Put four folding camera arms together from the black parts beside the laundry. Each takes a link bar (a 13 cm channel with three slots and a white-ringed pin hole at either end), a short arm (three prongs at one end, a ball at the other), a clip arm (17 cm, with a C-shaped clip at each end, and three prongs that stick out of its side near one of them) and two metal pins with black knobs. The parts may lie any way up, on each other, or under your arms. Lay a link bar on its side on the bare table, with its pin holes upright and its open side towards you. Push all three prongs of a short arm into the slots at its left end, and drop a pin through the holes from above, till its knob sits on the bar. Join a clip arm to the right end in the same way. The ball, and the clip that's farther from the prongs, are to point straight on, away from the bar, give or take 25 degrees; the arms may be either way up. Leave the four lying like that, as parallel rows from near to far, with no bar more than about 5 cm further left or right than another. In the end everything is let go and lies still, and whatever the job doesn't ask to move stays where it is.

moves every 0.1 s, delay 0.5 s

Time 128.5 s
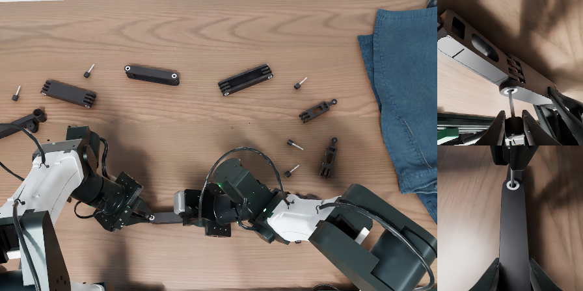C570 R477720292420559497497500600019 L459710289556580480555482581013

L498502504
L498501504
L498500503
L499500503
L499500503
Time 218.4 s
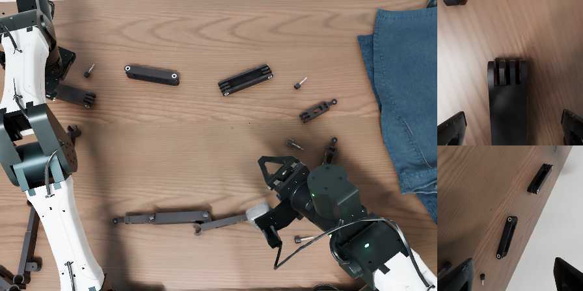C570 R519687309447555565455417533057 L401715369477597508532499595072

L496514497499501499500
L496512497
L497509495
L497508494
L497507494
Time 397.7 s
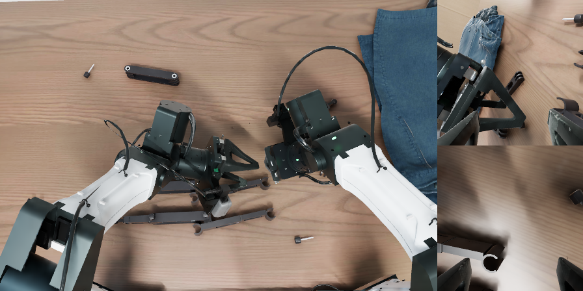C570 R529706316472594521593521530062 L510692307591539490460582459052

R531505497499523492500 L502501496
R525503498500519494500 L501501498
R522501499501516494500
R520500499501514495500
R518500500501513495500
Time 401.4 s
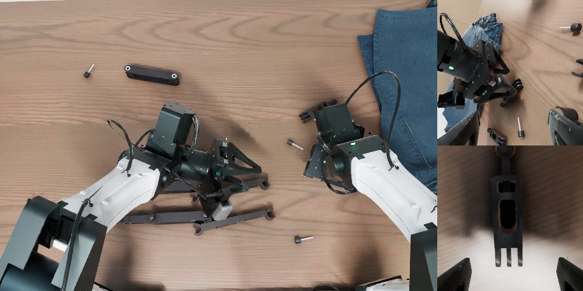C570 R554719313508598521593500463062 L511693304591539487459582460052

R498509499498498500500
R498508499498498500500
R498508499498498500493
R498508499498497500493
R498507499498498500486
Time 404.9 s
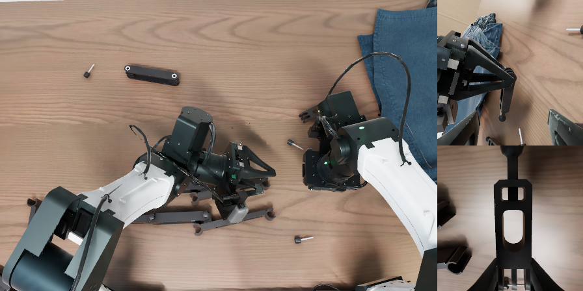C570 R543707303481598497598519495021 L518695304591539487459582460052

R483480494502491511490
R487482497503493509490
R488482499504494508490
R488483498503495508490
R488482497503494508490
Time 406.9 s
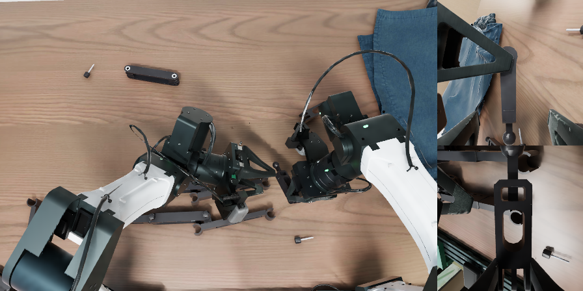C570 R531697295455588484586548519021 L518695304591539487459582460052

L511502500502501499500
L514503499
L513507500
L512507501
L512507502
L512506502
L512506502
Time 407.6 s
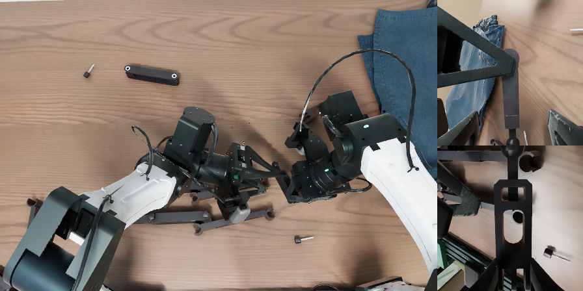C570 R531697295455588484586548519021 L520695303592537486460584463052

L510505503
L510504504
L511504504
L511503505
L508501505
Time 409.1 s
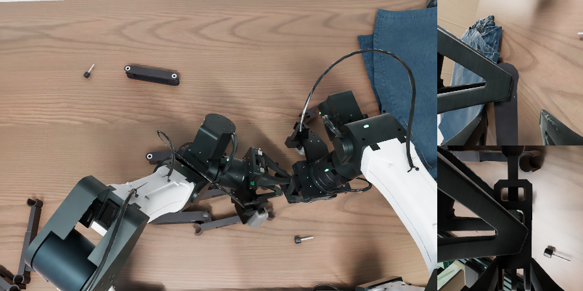C570 R531697295455588484586548519021 L527698302591538486459583462037

L499501499500500500491
L499501499500500500492
L499501499500500500495
L499501499500500500495
L499501499
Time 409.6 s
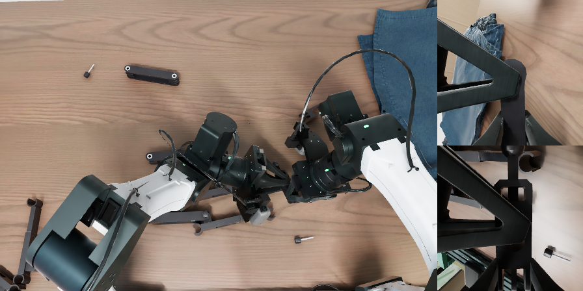C570 R531697295455588484586548519021 L528698303591538487460583462014

L499501499
R500501500500500500520
R500501500500500500520
R500501500500500500513 L499502499
L499502498
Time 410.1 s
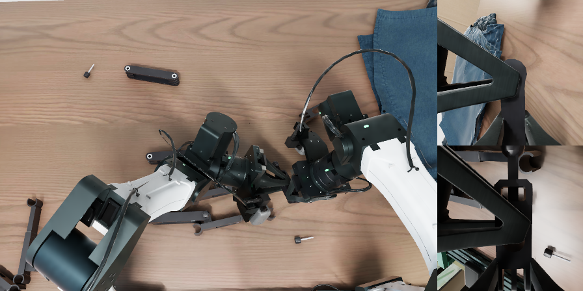C570 R531697295455588484586548519021 L528698303591538487460583462013

L499502499
L499502498
hold
hold
R503495503501500501500
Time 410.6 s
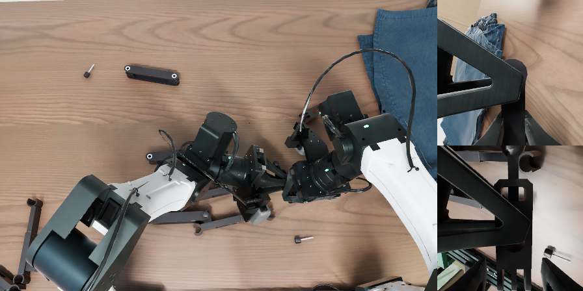C570 R531697295455588484586548519039 L528698303592538487460583462013

R505490507503501501500
R507484511504501501500 L501490501502501499490
R510481512504501501500 L501480503503500498490
R518477506502499500500 L501468504505500497490
R525476501500498500500 L502454508508500494490
R519484502501497500500 L492451510507496496490
R510493505504496500500 L481454511505493498490
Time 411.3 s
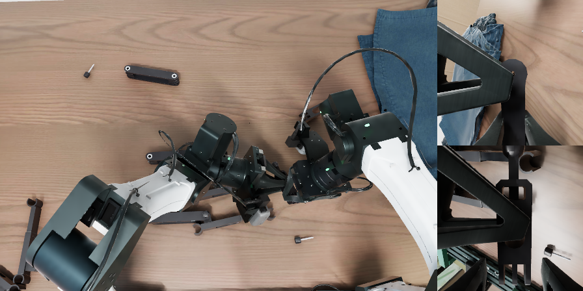C570 R532695295455588484586548519039 L528698303591538487460583462013

R504499503503497500500 L469470515502488502490
R504500502 L462486520500484505490
R504500502 L471497515499486506490
R504500502 L470503514497486507490
R503500502 L465504515496485508490
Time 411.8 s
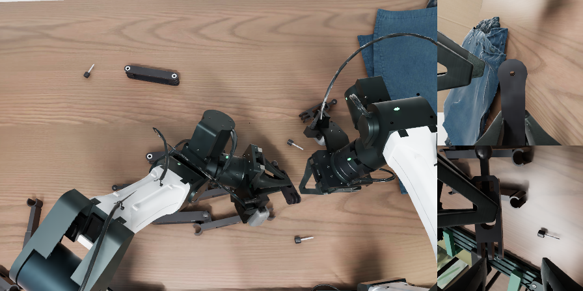C570 R538687296454587484586548517039 L526691302591539487459582461013

R502500502 L469502514497486507490
L468502515497486507490
L465506514495485509490
L468505513496487507490
L467504514496487507490
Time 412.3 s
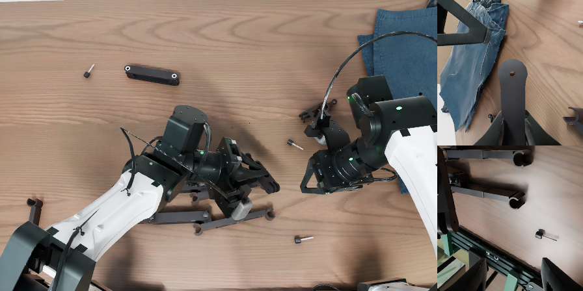C570 R538687296454587484585548519039 L514689306588547501460577451013

L462504514495486508490
L467501513497488507490
L467498515498488507490
L464499516497487508490
L468496517499489507490
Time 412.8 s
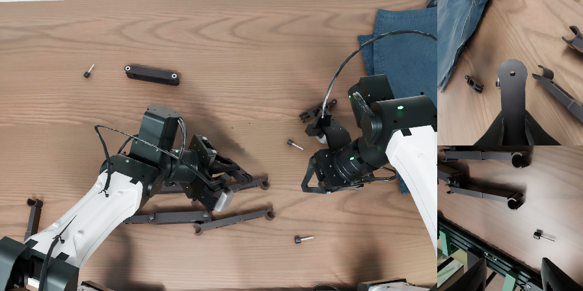C570 R539687297454588485586548520040 L501694310581558511461566436013

L467493520500489507490
L464494521498488508490
L468494520499489507490
L466498520497489508490
L462501518494489508490
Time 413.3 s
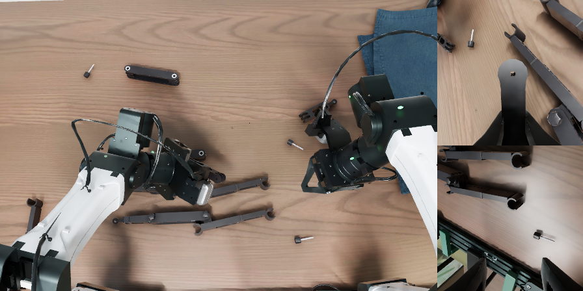C570 R539687297454588485586548520040 L487700311570570514466551421013

L465501518496490507490
L464500519496490507490
L461501518494490508490
L463500518495491507490
L462501518495491508490
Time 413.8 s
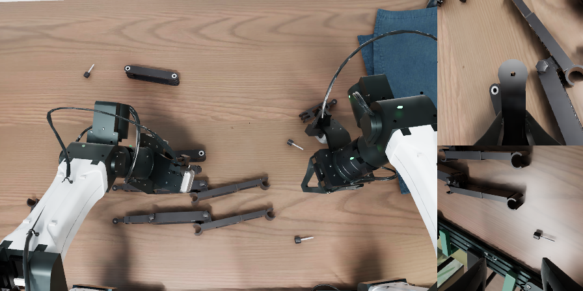C570 R539687297455588484586548520040 L474702315560578517474539412013

L459502517494490508490
L461502517494491507490
L459502517493491507490
L458502517492491507490
L460502517494492507490
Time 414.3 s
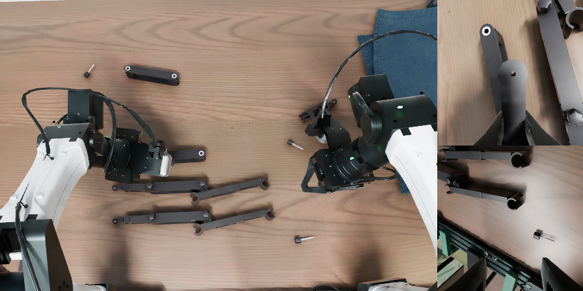C570 R539687297455588484586548520040 L460705319550585514484526405013

L467508505490493507490
L474512495486495506490
L481510495489497505490
L489510503496497504490
L497508508500498503490
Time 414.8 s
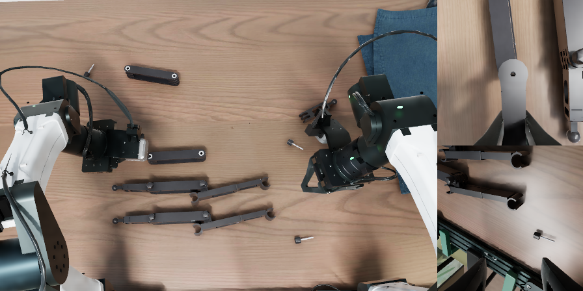C570 R539687297455588484586548520040 L445708323541591507495510401013

L500506507501498502490
L502507505
L505508502
L506509500
L506509499
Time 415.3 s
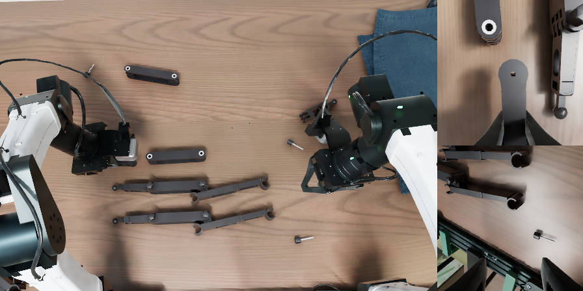C570 R539687297455588484586548520040 L439714321535593495499495400013

L505508501499497500490
L505508502
L505508502500497500490
L503506501
L502503499
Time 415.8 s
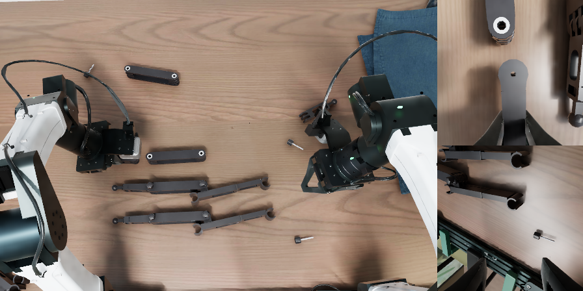C570 R539687297455588484586548520040 L440717323534594497500497400013

hold
hold
R491505498502495501520
R482509498503491502520
R475513501507487504509
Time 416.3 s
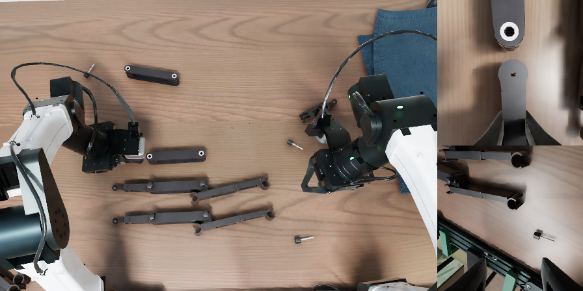C570 R539687297455588484586548520040 L441719324534594499501499400013

R471517504509485506500
R469518504509484508500
R468518503509483509500
R468518502510482509500
R468518502510482509500
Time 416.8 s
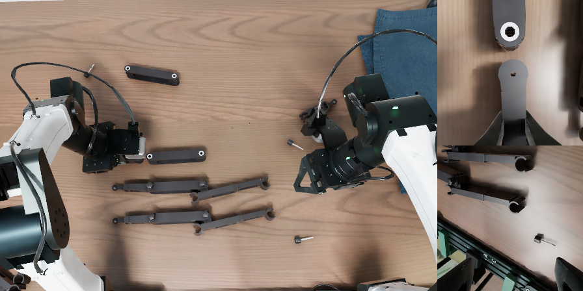C570 R536687298455588486584547525059 L441719324534594499502498400013

R468518501510482509500
R468518501510482508500
R468518500510482508500
R468518501510482508500
R469518500510481508500
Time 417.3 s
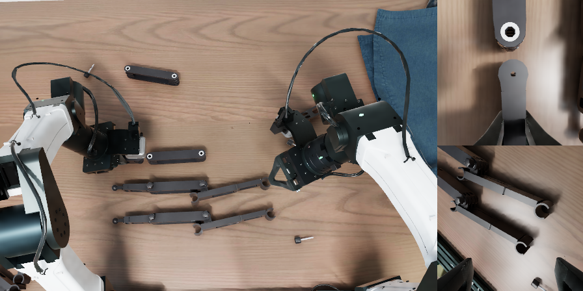C570 R525693305449586493573547549059 L441719324534594499503497400013

R469518500510481508500
R469518500511481509500
R469518500511481509500
R470518499511481508500
R469518498511481508500
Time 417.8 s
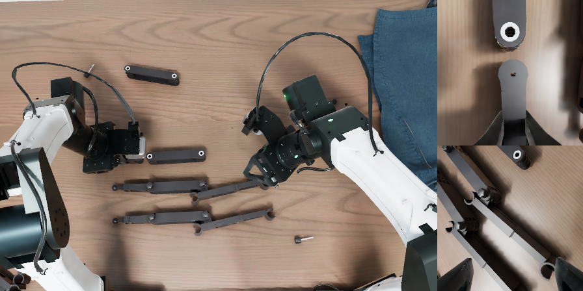C570 R513699312442582499557541571059 L441719324534594498503497400013

R468516500512481508500
R468514501513480509500
R468511503513481509500
R469506504513482509500
R473502502511485509500
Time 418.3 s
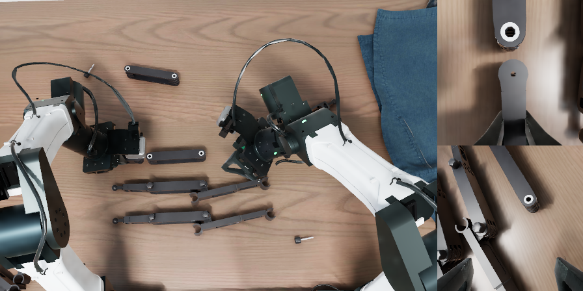C570 R501705319434575501537531588059 L441719324534594498503497400013

R477500501511486508500
R479498500510488508500
R480497500509489507500
R485497497506491505500
R486497496505491505500
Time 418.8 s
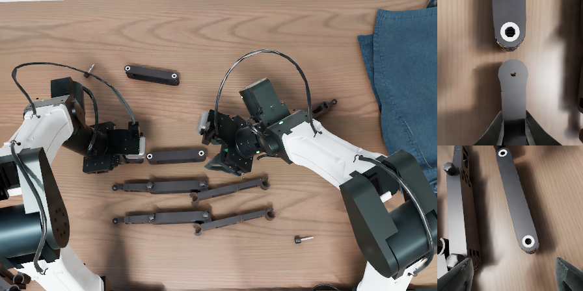C570 R491711323428569500517518597059 L441719324534594498503497400013

R485497497506491506500
R484498498507491506500
R484498497506491506500
R485498496505492505500
R488497496504493504500
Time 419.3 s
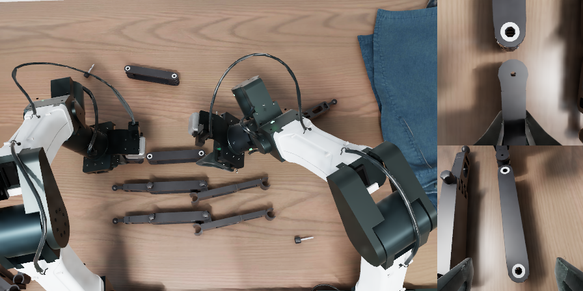C570 R486712326424565500507509599059 L441719324534594498503497400013

R490497494502494503500
R491497494502495503500
R492498494501496503500
R493499493501496503500
R493499493500496502500
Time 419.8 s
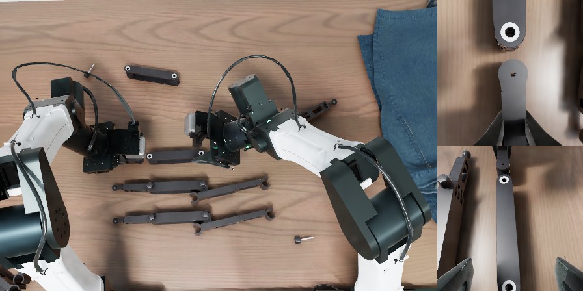C570 R483712327422562499501502600059 L441719324534594499503497400013

R495501493500497502500
R497501495
R499501497
R501502497
R501503498
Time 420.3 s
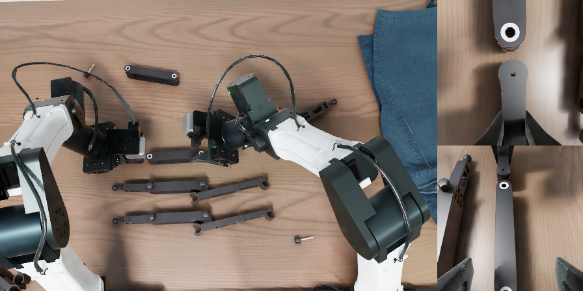C570 R482711328421561499499500600059 L441719324534594499503498400013

R501503498
R501503498
R502503498
R501502498
hold
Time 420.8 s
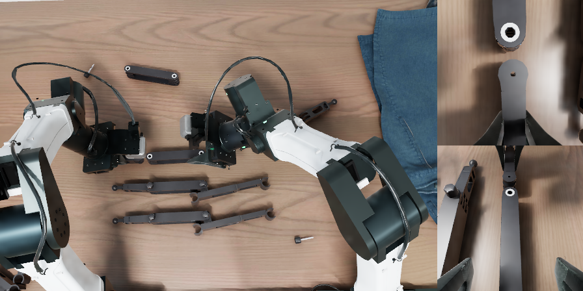C570 R480711327420559497496499600059 L441719324534594499503498400013

hold
hold
hold
R498507498499500499500
R495513496498500498500
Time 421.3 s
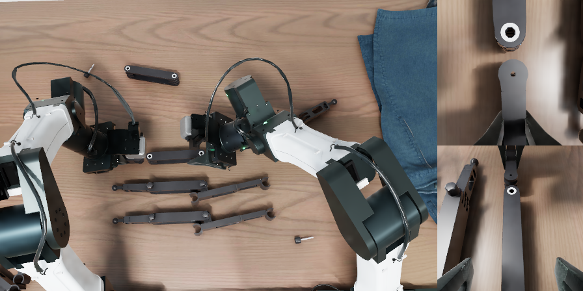C570 R480711326420559497496500600059 L441719324534594499503498400013

R496513496
R496514498
R495513502
R494513503
R495513503
R496510504
R496508506501503499500
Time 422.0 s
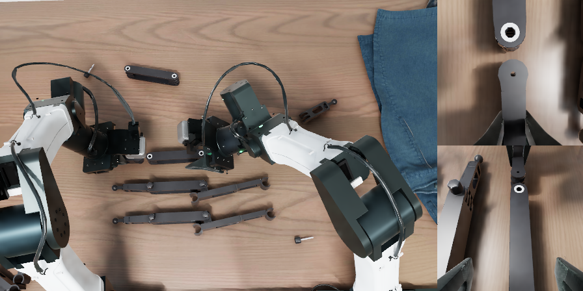C570 R479714325420560495495501600059 L441719324534594499503498400013

R495507507501503500500
R495508506501503499500
R497508505500503498500
R499506504500503498500
R500503505
